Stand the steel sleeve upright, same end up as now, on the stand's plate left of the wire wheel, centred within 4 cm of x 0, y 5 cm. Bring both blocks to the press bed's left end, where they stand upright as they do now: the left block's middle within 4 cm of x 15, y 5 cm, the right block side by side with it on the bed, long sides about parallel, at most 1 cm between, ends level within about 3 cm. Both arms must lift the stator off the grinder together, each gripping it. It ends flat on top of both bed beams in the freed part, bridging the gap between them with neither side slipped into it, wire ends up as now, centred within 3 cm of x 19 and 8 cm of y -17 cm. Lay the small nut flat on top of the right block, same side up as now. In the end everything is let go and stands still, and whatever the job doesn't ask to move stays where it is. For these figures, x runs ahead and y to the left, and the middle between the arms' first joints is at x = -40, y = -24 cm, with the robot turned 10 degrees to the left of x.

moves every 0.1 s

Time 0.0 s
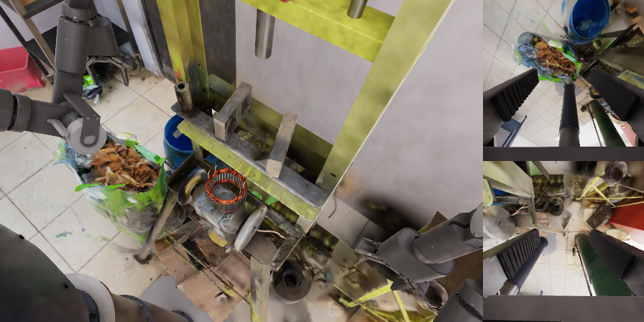C559 R573671282496600500578503437074e559639223 L408658411492600497600508505075e401635364

L510493495503501500488
R502500500 L523484490505503499488
R502500500 L535477485507505498492
L541472483509505497500
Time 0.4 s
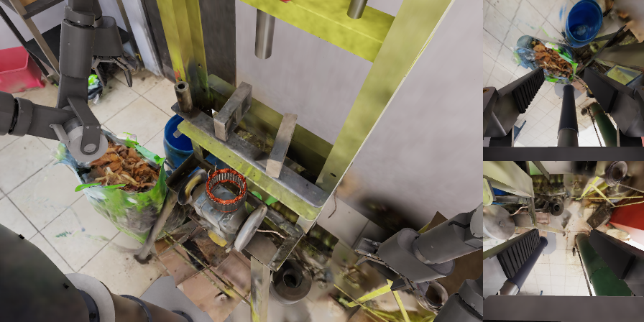C559 R573671281496600500578503437074e559639223 L416652406493600505600507502061e406633360

L544471481510506497500
L543471481510506497500
L543471480510505497500
L542471481510506498500
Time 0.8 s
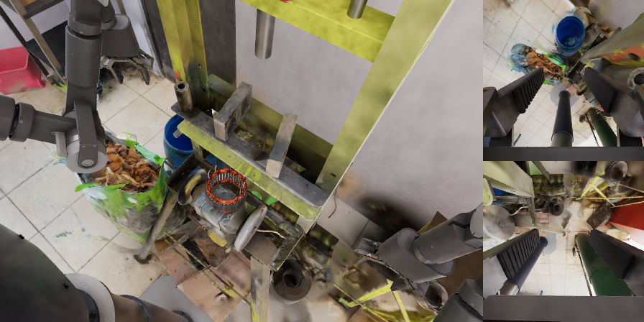C559 R573671281496600500578503437074e559639223 L433641398497598519600504497061e413629356

L541471482510506498500
L540470483510506498500
L534474485509506499500
L528478488508504499500
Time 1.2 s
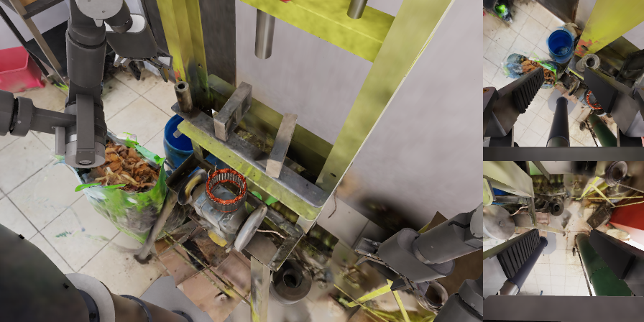C559 R573671281496600500578503437074e559639223 L448631390501595531600502491061e416624358

L516487493504502499500
L506494498
L503497499
L502497499
L502497499
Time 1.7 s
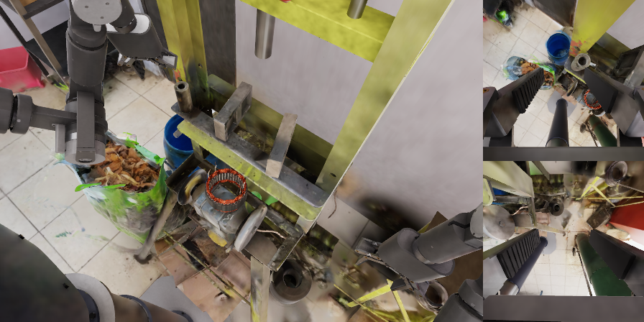C559 R573671281496600500578503437074e559639223 L450629389502594533599502490061e417622359

L502497499
L502498499
hold
hold
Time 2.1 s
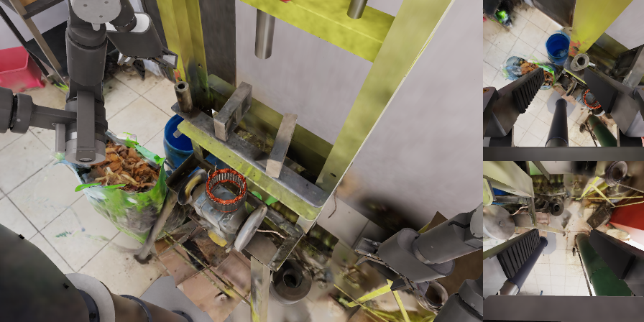C559 R573671281496600500578503437074e559639223 L451629389502594533599501490061e416622360

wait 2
L507506504503501500500e494504505
L523520509507503499500e483512514
L529536509508504499500e474517520
L520535504505503500500e477514516
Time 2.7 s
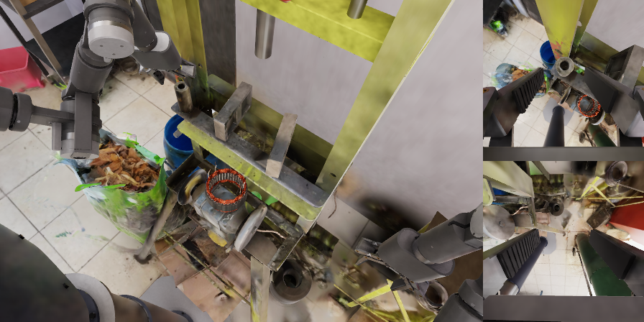C559 R573671281496600500578503437074e559639223 L461637391507591541599499486061e411625364

L505519502502501502500e489507508
L499505501
hold
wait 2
L500509504e494506501
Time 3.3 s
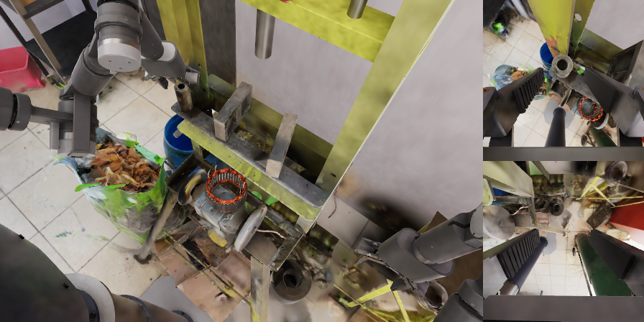C559 R573671281496600500578503437074e559639223 L462641392506591542599500485061e408627366

L499527511e483515504
L497531513e480517504
L496517507e489510502
L497504502
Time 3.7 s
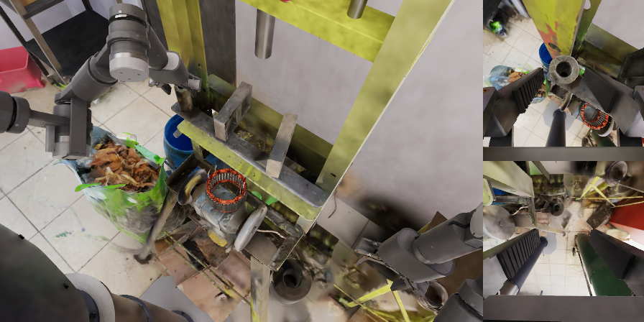C559 R573671281496600500578503437074e559639223 L461649395506591542599500486061e403632367

hold
hold
hold
L500500500500500500460
L500500500500500500460
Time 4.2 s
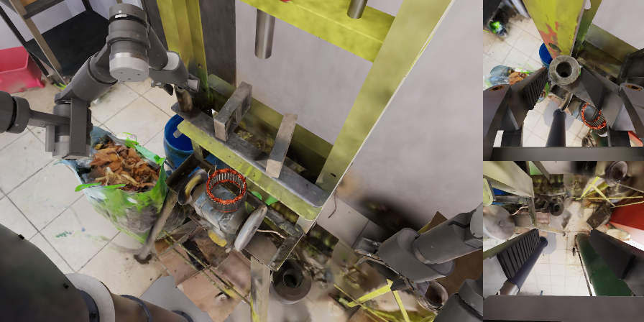C559 R573671281496600500578503437074e559639223 L461649395506591542599500486044e403632367

L500500500500500500460
L500500500500500500462
L500500500500500500462
L500500500500500500462
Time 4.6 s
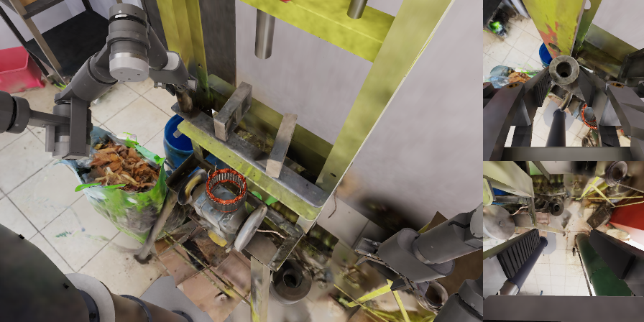C559 R573671281496600500578503437074e559639223 L461649395506591542599500486038e404631367

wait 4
L497490495499503500490
L494481491498505501490
L495484491495509502490
L497490492493513503490e499487514
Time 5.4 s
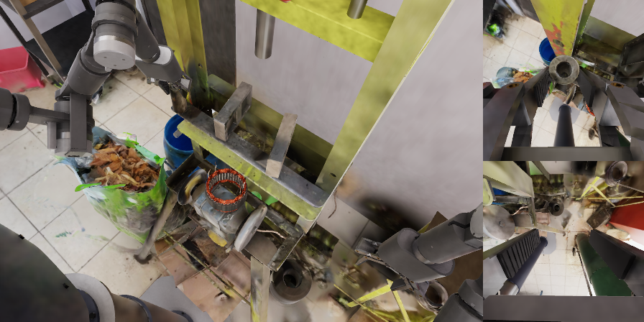C559 R573671281496600500578503437074e559639223 L459645391507593535596503474038e405629369

L495492494493513504490e496486517
L494491496493513504490
L495492494493513504490
L495493493493513504490
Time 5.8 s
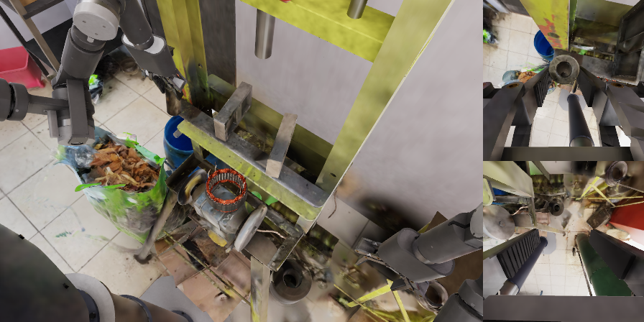C559 R573671281496600500578503437074e559639223 L456642388506597523588505454038e404624374

L495493493492514504490e494485517
L495492494492514504490e492483520
L493492497493513504490
L494492495493513504490
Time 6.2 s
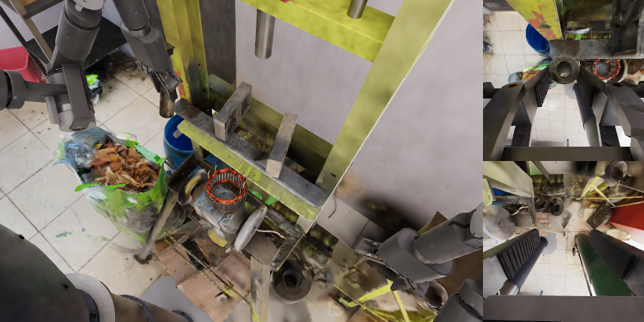C559 R573671281496600500578503437074e559639223 L454639385503599510576504435038e403618379

L495493493493513504490
L495493494493513504490e492481518
L496493494493512503490e489480521
L493493499495510503490
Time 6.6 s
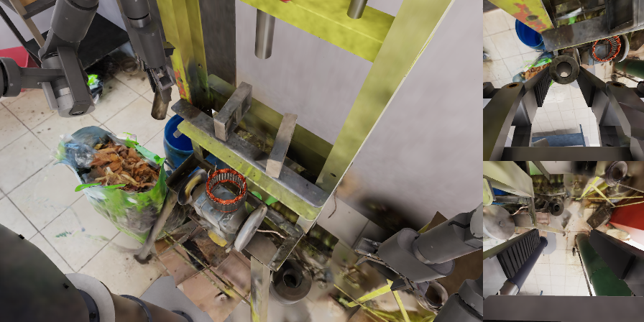C559 R573671281496600500578503437074e559639223 L452637382498600499561501421038e401613384

L497496500498505502490
hold
hold
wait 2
L500505499499501500490e498503500
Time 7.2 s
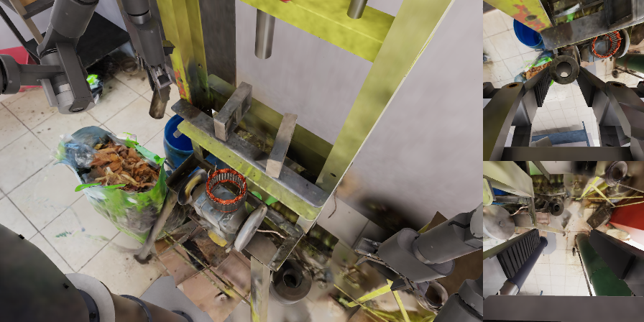C559 R573671281496600500578503437074e559639223 L451636382497600498559500419038e400612385

L500520498498504500490e491512500
L499539496496509500490e482524499
L496556494495513500490e474533498
L492568491494515500490e467539496
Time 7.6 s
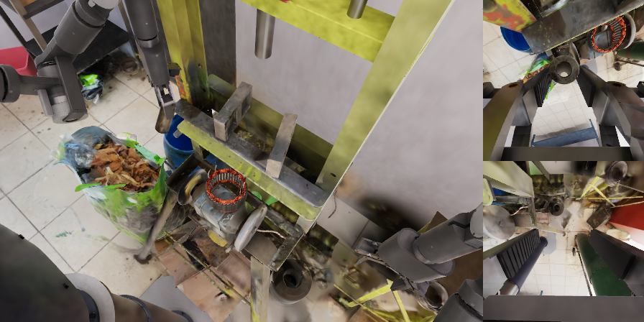C559 R573671281496600500578503437074e559639223 L452654380498600492545494411038e393621385

L488577486493517500490e461542493
L483580482493518499490e458542491
L477578479494518499490e456539489
L475572477494517499490e459533488
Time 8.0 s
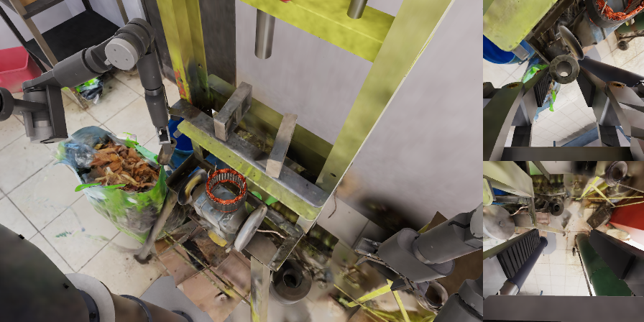C559 R573671281496600500578503437074e559639223 L446686372498599484517485403038e377637382

L476561477495514500490e464526488
L479546481496511500490e473519490
L485527488497507500490e482511494
L493511495e492504497
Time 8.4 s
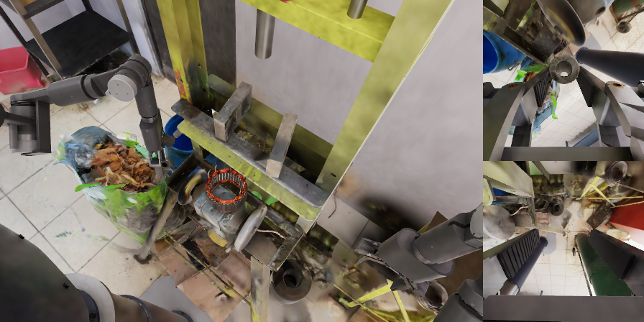C559 R573671281496600500578503437074e559639223 L439702366495598479503480402038e367644378

L498503499
hold
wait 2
L502503501501499499490e497502499
L505513503502498496490e490506496
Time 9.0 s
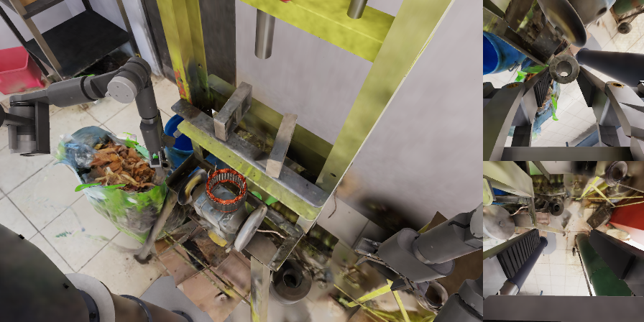C559 R573671281496600500578503437074e559639223 L440703366498598481504481402038e365645378

L509525505502497492490e480511493
L510535508503496490490e471514490
L508540511505495488490e465515487
L506541512507496487490e460515485
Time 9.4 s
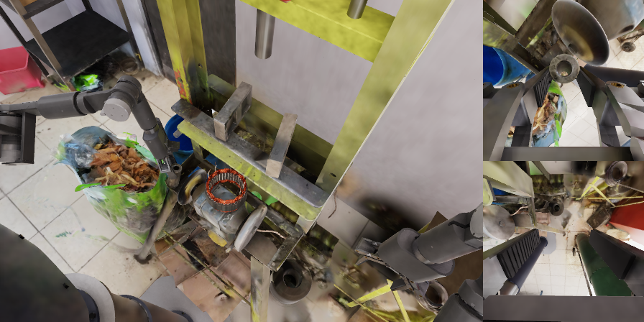C559 R573671281496600500578503437074e559639223 L447717371517598488507486401038e353650374

L503539511508498487490e458513483
L501534510508500487490e459511483
L497528507507501489490e462508484
L495521504506502491490e467505487
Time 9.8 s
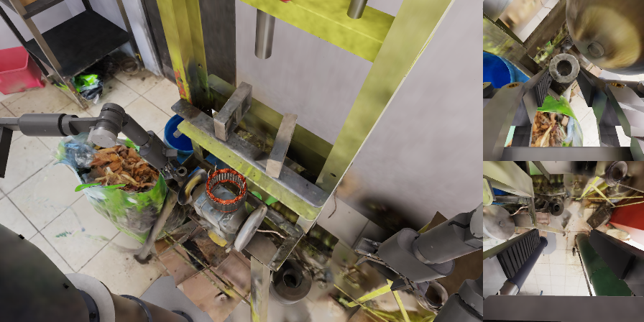C559 R573671281496600500578503437074e559639223 L449730375536593498504496400038e338654368

L496514500505503493490e475503489
L496509499503502496490e485501493
L497504498e493500498
L498501500
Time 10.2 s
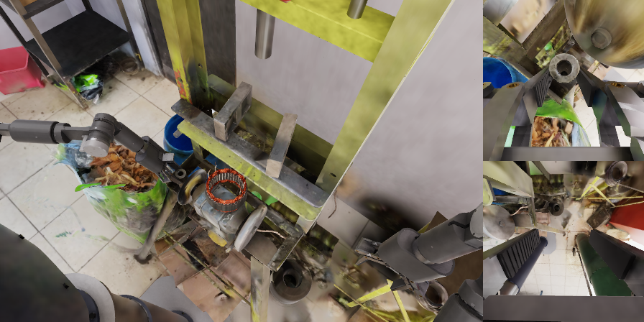C559 R573671281496600500578503437074e559639223 L448733375541591501502500400038e331655366

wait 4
L501501500
L500502500
L500502500
L500502500
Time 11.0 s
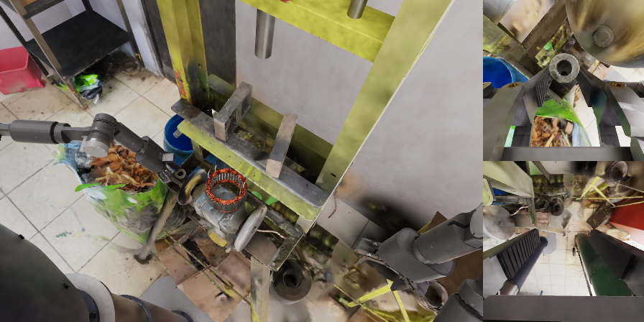C559 R573671281496600500578503437074e559639223 L448733375541591501502500400038e331655366

L500502500
L500503500
L500503500
L500503500
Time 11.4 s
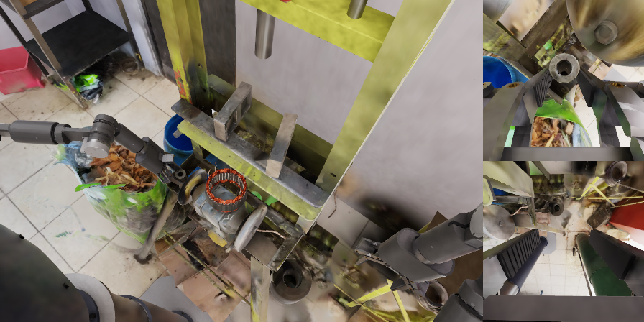C559 R573671281496600500578503437074e559639223 L447734376541591501502500400038e331655365

L500502500
L500502500
L501503500
L500503500
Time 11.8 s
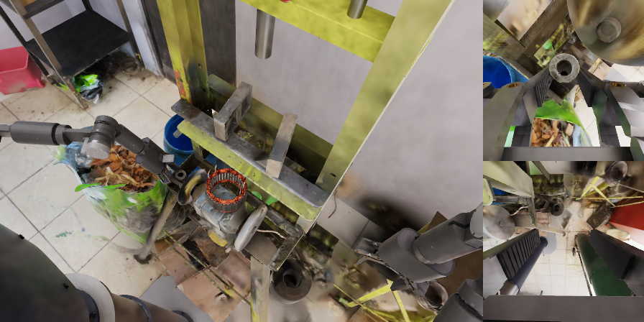C559 R573671281496600500578503437074e559639223 L447735376541591501502500400038e331655365

L500502500
L500502500
L500503500
L500503500
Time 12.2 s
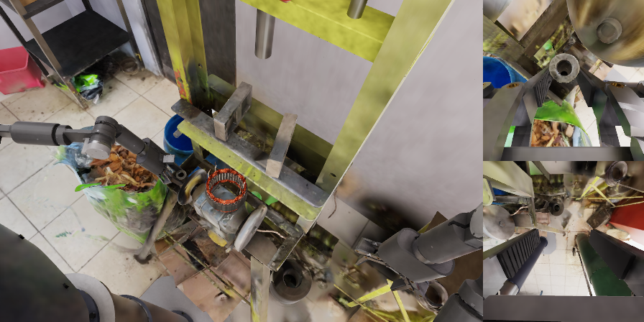C559 R573671281496600500578503437074e559639223 L448735376542591501502500400038e331655365

L500502500
L500503500
L500500500
L500500500
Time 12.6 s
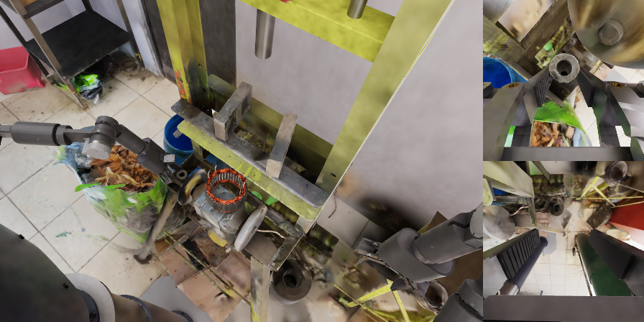C559 R573671281496600500578503437074e559639223 L448735376542591501502500400038e331655365

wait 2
L500501500500500500520
L500501500500500500520
L499501500500500500519
L500500500500500500507
